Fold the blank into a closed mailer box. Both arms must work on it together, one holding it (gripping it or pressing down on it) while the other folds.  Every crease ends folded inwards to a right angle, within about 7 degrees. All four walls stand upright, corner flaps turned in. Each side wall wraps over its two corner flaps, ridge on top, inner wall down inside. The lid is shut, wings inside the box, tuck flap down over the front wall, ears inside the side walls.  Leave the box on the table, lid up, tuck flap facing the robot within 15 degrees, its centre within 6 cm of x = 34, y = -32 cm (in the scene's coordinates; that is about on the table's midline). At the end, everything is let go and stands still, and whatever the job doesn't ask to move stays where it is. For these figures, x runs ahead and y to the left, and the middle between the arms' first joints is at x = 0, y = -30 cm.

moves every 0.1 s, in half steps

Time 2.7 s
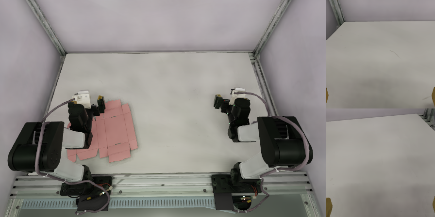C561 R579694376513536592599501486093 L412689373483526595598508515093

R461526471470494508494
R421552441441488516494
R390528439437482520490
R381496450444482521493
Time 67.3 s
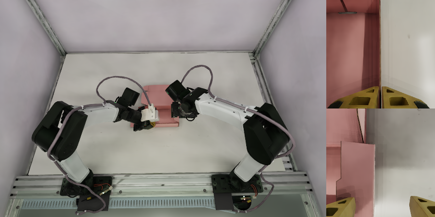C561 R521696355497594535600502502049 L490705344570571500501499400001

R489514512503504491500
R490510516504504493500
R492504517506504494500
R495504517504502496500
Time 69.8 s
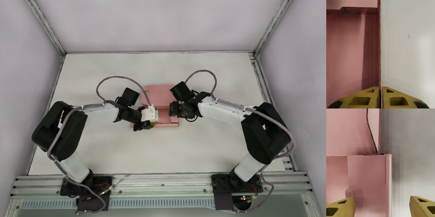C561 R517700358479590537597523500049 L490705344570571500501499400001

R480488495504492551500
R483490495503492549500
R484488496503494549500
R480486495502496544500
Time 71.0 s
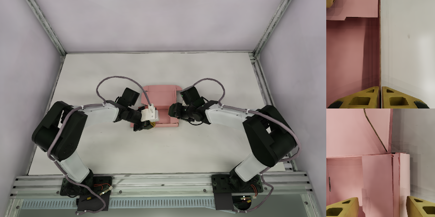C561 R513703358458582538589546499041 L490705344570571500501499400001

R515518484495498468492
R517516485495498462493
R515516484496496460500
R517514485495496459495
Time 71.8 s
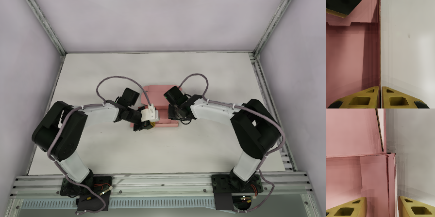C561 R514706358489592539599513498027 L490705344570571500501499400001

R512518487496494463500
R514518486495494473493
R518516484494494480493
R518508484494494489490
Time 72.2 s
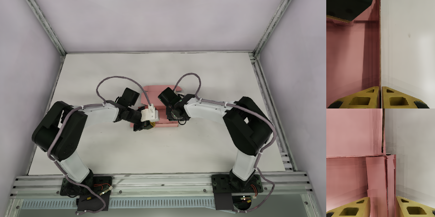C561 R515707358499592539600501499019 L490706344570571500501499400001

R517500483493494493493
R515496484493496493494
R511494486493496496500
R508494486493496499500
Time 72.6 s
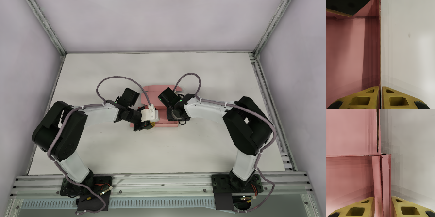C561 R516707358501592539600499499012 L490706344570571500501499400001

R508494486493496499500
R508494486493496499500
R508494486493496499500
R508494486493496499500
R507494487494496500500
R504494490
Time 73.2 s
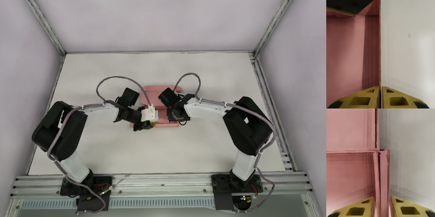C561 R516708357501593538600498501012 L490706344570571500501499400001

R501492493
R498492496
R500494497
hold
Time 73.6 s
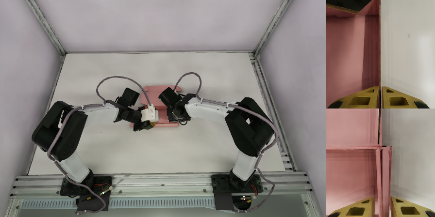C561 R516706356500593537600499502012 L490705344570571500501499400001

hold
hold
hold
hold
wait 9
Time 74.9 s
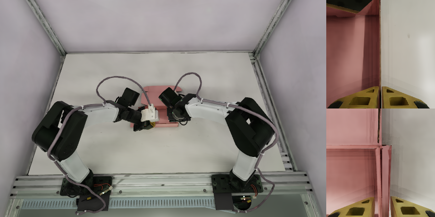C561 R516706356500593537600499502012 L490705344570571500501499400001

hold
R500500500
R497500500500502500495
R497500500500502500495
R496500502500500500495
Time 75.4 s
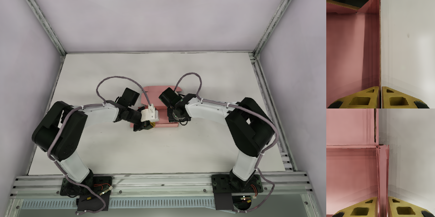C561 R517707356500593536600499502006 L490706344570571500501498400001

R494500503500500500495
R494500503500500500495
R494500503500500500495
R496500504500500500507
R494498506
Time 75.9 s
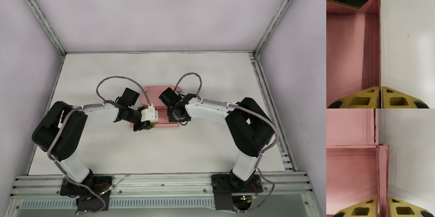C561 R517707356500593536600499502006 L490706344570571500501498400001

R494498506
R494498506
R494498506
R494500506
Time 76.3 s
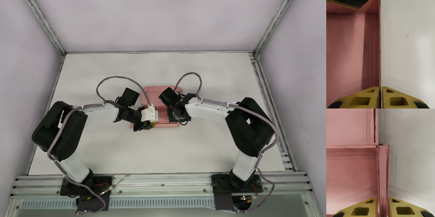C561 R517706356501593536600498501006 L490705344570571499501498400001

R496502504
R494502506
R494502506
R496502504
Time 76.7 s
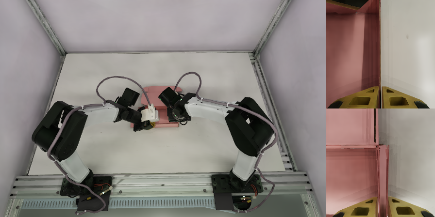C561 R517706356502593535600498501006 L490705344570571499501498400001

R496502504
R496502504
R494502503
R494500503
R496500504
R497500503
R497500503
R497500503
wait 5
R497500503501500501514
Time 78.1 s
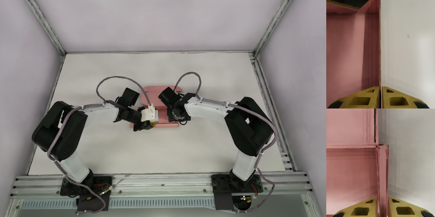C561 R516706356501593536600498501008 L490705344570571500502498400001

R499500501501500501510
R501500499500500500505
R510504490
R508504488
R510504490
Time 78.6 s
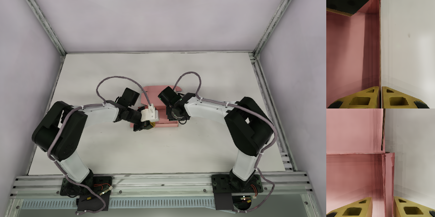C561 R515706358499593538600500501016 L490706344570572500502499400001

R511504488496500496514
R514506486494500494514
R518490481491500492514
R522474477490500490507
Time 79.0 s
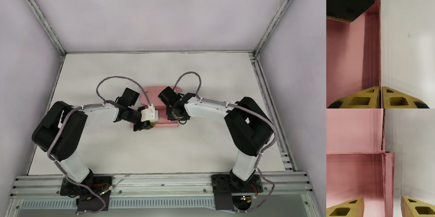C561 R516706357500593537600500501034 L490706344570572500501499400001

R518444481491500492500
R511412488496500496500
R503416497501500501500
R500430497504500504500
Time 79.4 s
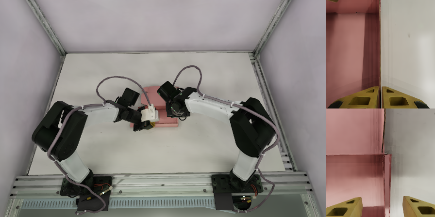C561 R515698358500593537600499501036 L490706344570572500501499400001

R505460491
R508476488
R508478488
R507478490
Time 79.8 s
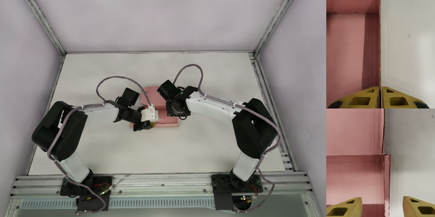C561 R515697358500593537600499501036 L490706344570572500501499400001

R505476491
R504478493
R501480496
R500488497
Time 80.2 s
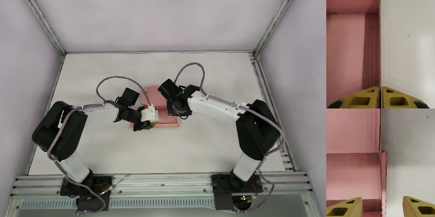C561 R516694357500593537600499501036 L490706344570572500501499400001

hold
hold
hold
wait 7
R501498501 L500500500500500500515
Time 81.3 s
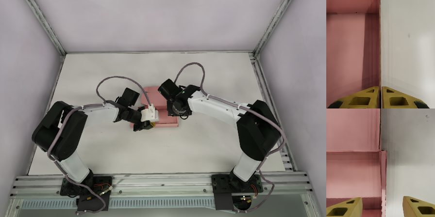C561 R516694357500593537600499502036 L490706344570571500501499400003

R503494500499502499500 L500500500500500500515
R501488499 L500500500500500500526
R501484499 L500500500500500500516
R497484500500496500500 L497502494499500501508
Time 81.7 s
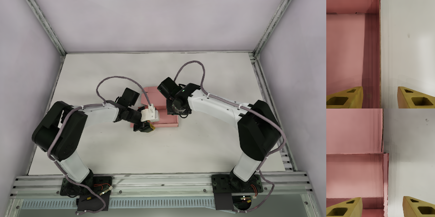C561 R515692357500593537600500502036 L490705344570571500501499400030

R493484504501492501500 L494506489494500503500
R479486502509470508500 L485480483492502506500
R467486499516448515500 L477456478489502506500
R466492489520436519500 L469420487490500504500
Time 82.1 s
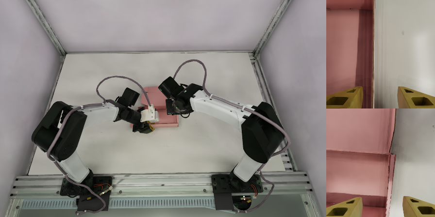C561 R514690357495592539599501511036 L489706343569573497501495400030

R463496487522432521500 L462388505496496499500
R460498490523430522500 L464402529490478496500
R457498493525430523500 L467438540476462496500
R460496492525430526500 L470480535459452500500
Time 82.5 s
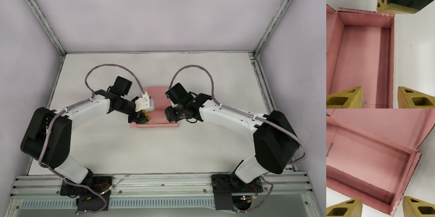C561 R510691352473588540589507545036 L485691349571570503511493401030

R462492494526430528500 L471496536450446500500
R463490492526430528506 L473506540448444500505
R462488491528430529506 L471510542448444500505
R462488488528430529500 L471510542448444500500
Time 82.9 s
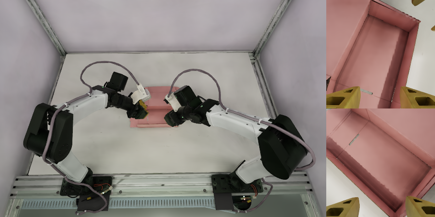C561 R507692349453582534570511571041 L482692356571570507535473410034

R463488487528428529500 L473508543448442500500
R464486482528428529500 L473508543448442500500
R466486481529428530500 L473510543448442500500
R470492477526428531500 L470512543446442501505
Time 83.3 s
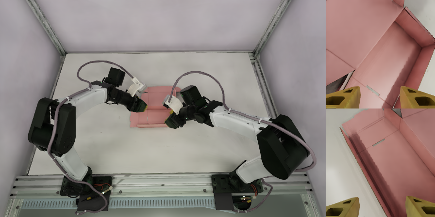C561 R504691347436574523544510589041 L479692364570571510555455430035

R471498475525428529500 L467512543446442501505
R473504474523430528500 L467514543446440501500
R475514471520430525500 L466514542446440504500
R480514478516440524505 L466516542446440504500
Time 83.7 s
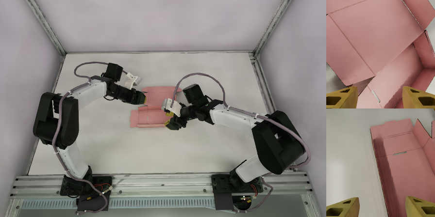C561 R502691344426567510518505598041 L477693370569571512568442454039

R481510488513450521505 L464516543446440504500
R484502499509470517500 L460520545449442507505
R490498504505484513500 L459520546451444508505
R496500502500492508500 L464520538463456509500
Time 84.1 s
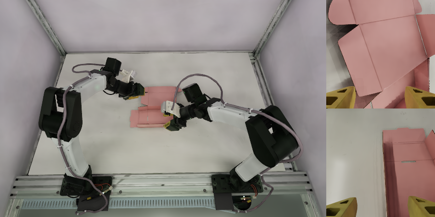C561 R500692343422563501501500600045 L474694378568572514574434485043

R499502501499494507500 L469518526475470509500
R497502503499494507500 L473516511482480510500
R499504501499494507500 L476514505488486510500
R499504501497496509500 L477514503490490510500
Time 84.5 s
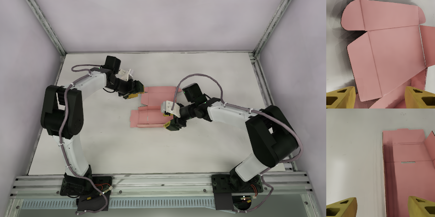C561 R500692343422562501501500600045 L473694381567573514574433497043

R499504501496496507500 L477514503492490512500
R499504501497496506500 L477514503492492512500
R496502502500496506500 L477514503492492512500
R496498502 L480514503493492510500
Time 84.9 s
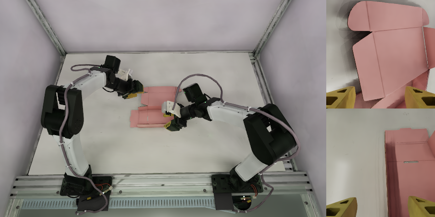C561 R500693343420561498499502600045 L472695382565575514576435500043

R497496503 L486512500496494507500
L493506499
L497504497
L499502499
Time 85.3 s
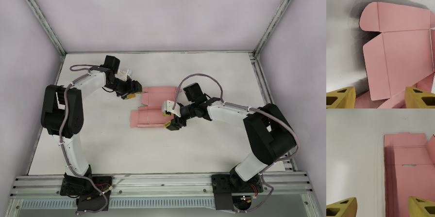C561 R499692343419559498498501600045 L470696382562577515578437502043

hold
R501504499
R501504499
R501504499
R501504499
R501504499
R501504499
R501504499
R501504499
R501504499
R501504499
R501504499
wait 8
R499522507504498501500 L503520494504500498500
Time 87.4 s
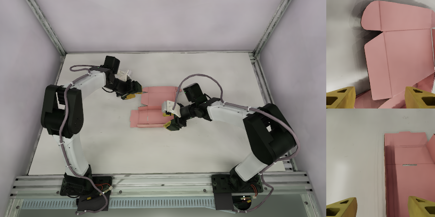C561 R499692343419559498498501600045 L470696381562577514578437503043

R497540511507498504500 L504538490506498497500
R496542513507498504500 L504538490508498497500
R499536510507498504494 L516514504510498498500
R496520513507498504494 L527492515511500497500
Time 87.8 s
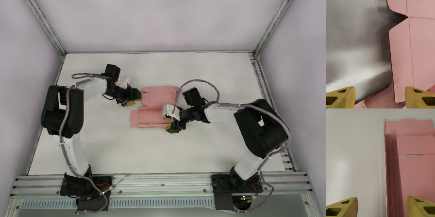C561 R500701343420560498498501600042 L469704377562578513578437506043

R499516510506498503500 L532486516510500498500
R500516506 L531490508507500498500
R502510504 L527492506
R500504503 L526492505
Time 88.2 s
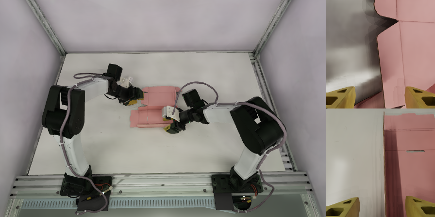C561 R500704343420560498498501600040 L472704378563577514577436505043

R500500503501500501500 L526494505
R501500501 L530494504504502501500
R503500500497500500500 L530494504
L526494505506504503500
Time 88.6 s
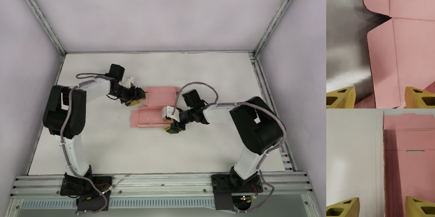C561 R500704343420560498498500600040 L474704377563576513577436505043

L521494507506504503500
L516494510506502503500
L514494511506502503500
L512494511506502503500
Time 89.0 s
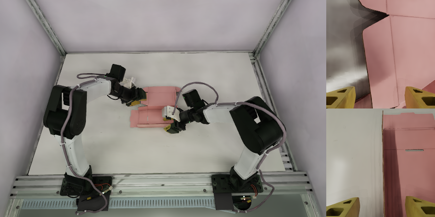C561 R500704344420560498498500600040 L475704377563576513577436505043

L513494512506502503500
L514494511506502503500
L512494511506500503500
L506498508
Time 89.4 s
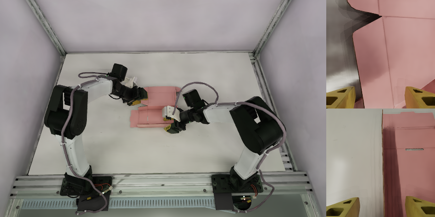C561 R500704344420560498498501600040 L477703377563577513577436503043

L500500508
L500498508
R497496500 L500498506
L500498503
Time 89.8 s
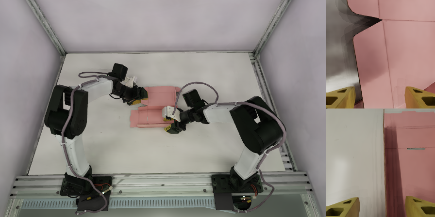C561 R500704343420560497498502600040 L477703378562577515578437503043

hold
hold
hold
R500500500501500501487
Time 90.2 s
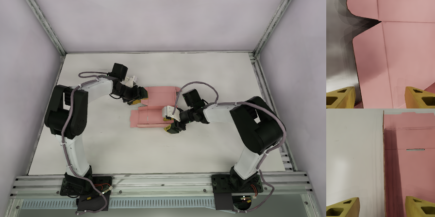C561 R500704343420560497498502600038 L477703378562577515577437503043

R500500500501500501487
R499500501503500500479
R499500501503500500485
R500500503503500500479 L498500496
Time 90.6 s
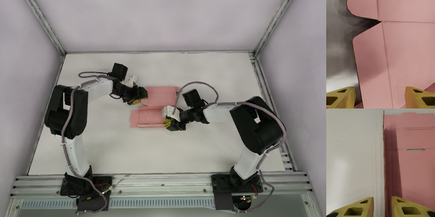C561 R500704343420560497498502600009 L477703378562577515577437503043

R500500503503500500486 L498502493497502500500
L498490496
L500476497496500502500
L503464503
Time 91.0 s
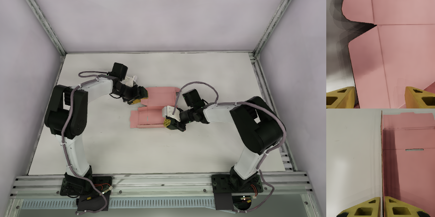C561 R500704343420560497497502600001 L477702379562577515577437503043

L507456504
L506468497493500502500
L511478491493500502500
L514484486492500503500
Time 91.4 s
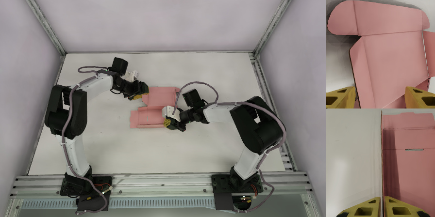C561 R500704343420560497497501600001 L478697381563576516577436502043

L517484488493498502500
L513484493494498503500
L511486494
L511488494
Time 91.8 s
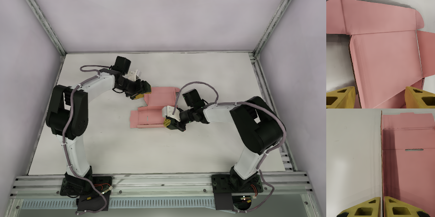C561 R500704344420560497497501600001 L481695382563576517577436502043

L514490494496500502500
L514494491
L508496491
L504498493496502502500
